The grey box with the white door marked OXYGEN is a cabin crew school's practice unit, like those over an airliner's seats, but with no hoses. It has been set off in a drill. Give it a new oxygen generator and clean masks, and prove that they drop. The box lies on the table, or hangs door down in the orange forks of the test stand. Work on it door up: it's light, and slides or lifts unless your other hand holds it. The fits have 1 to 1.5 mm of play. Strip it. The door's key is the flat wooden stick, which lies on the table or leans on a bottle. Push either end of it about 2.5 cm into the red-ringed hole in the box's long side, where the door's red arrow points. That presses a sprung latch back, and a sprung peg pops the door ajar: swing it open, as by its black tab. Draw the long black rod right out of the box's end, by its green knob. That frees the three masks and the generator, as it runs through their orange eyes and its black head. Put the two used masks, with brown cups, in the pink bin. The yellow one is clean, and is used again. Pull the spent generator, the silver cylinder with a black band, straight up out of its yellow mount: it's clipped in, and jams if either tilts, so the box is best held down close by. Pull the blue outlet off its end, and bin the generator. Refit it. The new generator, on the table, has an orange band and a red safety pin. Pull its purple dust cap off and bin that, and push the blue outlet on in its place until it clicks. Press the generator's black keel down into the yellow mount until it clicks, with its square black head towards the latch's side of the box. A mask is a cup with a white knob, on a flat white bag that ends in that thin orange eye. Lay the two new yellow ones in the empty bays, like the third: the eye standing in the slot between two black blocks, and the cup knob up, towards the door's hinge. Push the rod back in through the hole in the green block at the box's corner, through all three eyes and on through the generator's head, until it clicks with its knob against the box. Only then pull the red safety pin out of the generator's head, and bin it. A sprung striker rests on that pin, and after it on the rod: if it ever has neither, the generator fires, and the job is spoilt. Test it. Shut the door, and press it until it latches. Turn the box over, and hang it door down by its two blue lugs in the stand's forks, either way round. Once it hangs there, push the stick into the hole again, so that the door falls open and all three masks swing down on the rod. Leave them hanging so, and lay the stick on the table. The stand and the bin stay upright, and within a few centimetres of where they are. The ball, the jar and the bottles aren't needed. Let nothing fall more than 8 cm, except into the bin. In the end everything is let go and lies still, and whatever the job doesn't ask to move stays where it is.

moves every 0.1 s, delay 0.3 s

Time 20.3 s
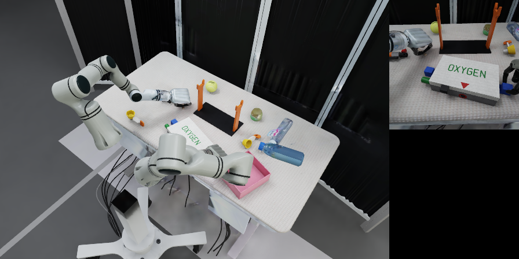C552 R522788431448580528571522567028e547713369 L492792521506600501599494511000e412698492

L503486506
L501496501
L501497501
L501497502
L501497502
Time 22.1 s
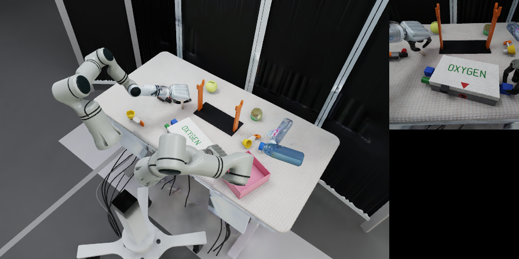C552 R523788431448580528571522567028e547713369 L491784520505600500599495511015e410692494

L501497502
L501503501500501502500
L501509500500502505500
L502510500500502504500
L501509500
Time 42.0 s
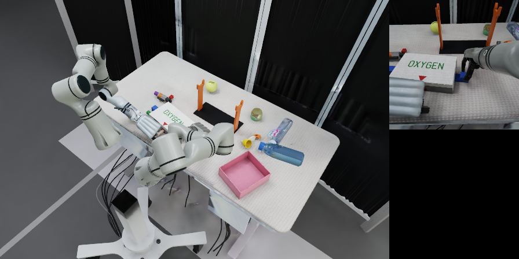C552 R504788462444580519558521579028e535710398 L458789465498600501569502427011e404686495

R502501499 L504500504
R502501499 L502500502
R502501500 L502499501
R502501500 L501499501
R502501499
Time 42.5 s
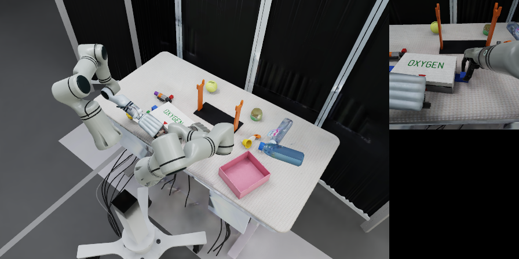C552 R504788462444580519558521579028e535710398 L460789467498600501569502427011e405686495

R502501499
R502501500
R502501500
R502501499
R502501499
R502501500
R502501500
R502501499
R502501499
R502501500 L490500490
R502501500 L479500480
R502501499 L473501475
R502501499 L475492482499493502494
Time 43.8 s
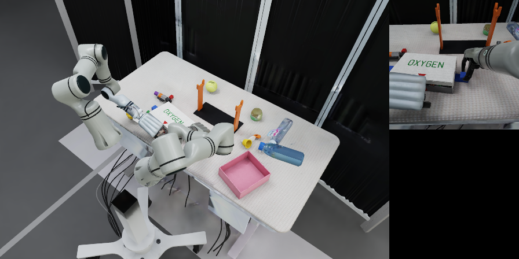C552 R504788462444580520558521579028e535710398 L460789467499600501569502427011e404686495

R502501499 L477483490500487504494
R502501499 L481478502500483504494
R502501499 L483478510501482503494
R502501500 L480481518501481503494
R502501500 L478483521500482503494
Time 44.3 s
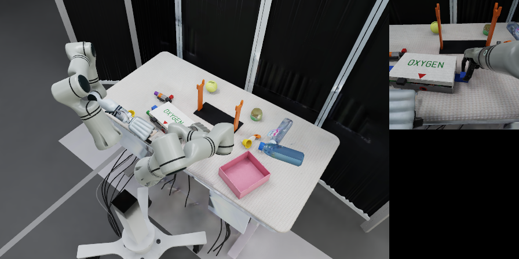C552 R504788462444580520558521579028e535710398 L450785459498600503574503433011e394683495

R502501499 L485490516501489502494
R502501499 L485493517501491501494
R502501499 L480493522500488500494
R502501499 L479493523501488500494
R502501499 L478497524501489500494
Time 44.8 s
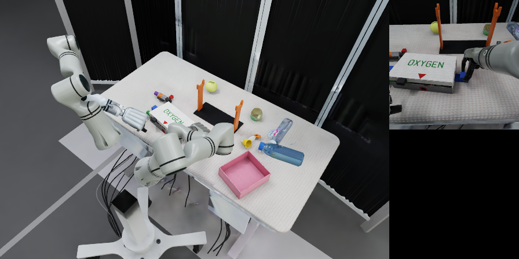C552 R504788462444580519558521579028e535710398 L441776468493600504591508459011e380674491

R502501500 L477498526500489500494
R502501500 L477499527501489501494
R502501499 L478500526501489500494
R502501499 L476502527500488499494
R502501499 L476503526500489499494
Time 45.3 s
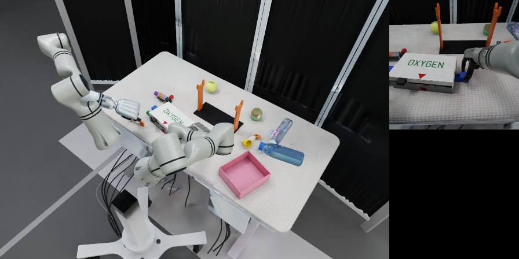C552 R504788462444580519558521579028e535710398 L431773481492600503597508478011e374670488

R502501499 L476504525500489499494
R502501499 L476506525500488499494
R502501499 L477507524499488499494
R502501499 L478509523499488499494
R502501499 L478510524500487498494
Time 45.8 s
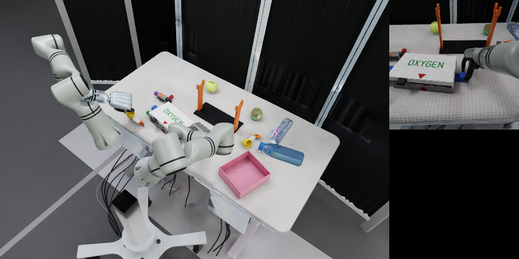C552 R504788462444580519558521579028e535710398 L419774496494600503600506499011e369670486

R502501500 L481510518499489498494
R502501499 L481512517499488498494
R502501499 L481513518499487498494
R502501500 L483512514498489498494
R502501499 L491514507499494498494
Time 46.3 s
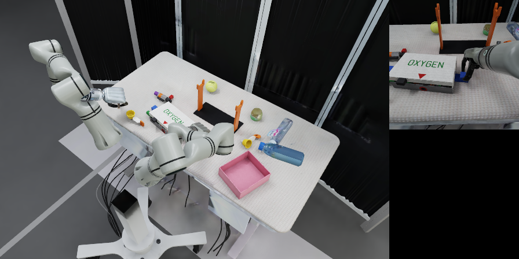C552 R504788462444580519558521579028e535710398 L409778507495600501598504519011e366674484

R502501499 L496516502
R502501500 L499516499499499500494
R502501499 L499513499499499500494
R502501499 L499511499
R502501499 L498510499499499499494
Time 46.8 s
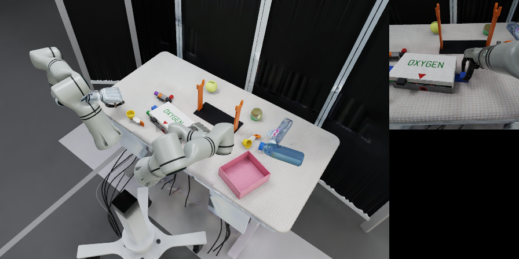C552 R504788462444580519558521579028e535710398 L402785514498600500594502534011e364682482

R502501499 L499509499
R502501500 L499509498499499500494
R502501500 L500508499
R502501499 L499507499
R502501499 L499504498
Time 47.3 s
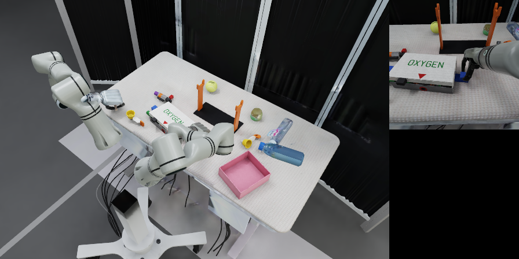C552 R504788462444580519558521579028e535710398 L402789515499600499594502535011e364687482

R502501499 L500503497
R502501499 L500502497
R502501500 L500502498
R502501500 L500502498
R502501499 L500501498
R502501499 L500501497
R502501499 L500502497
R502501499 L500502498
R502501500 L500501498
R502501500 L500501498
R502501499 L500501498
R502501499 L500502497
R502501500 L500502497499499500514
R502501500 L500501498499499500514
R502501499 L500501497499500500509
R502501499 L500501498
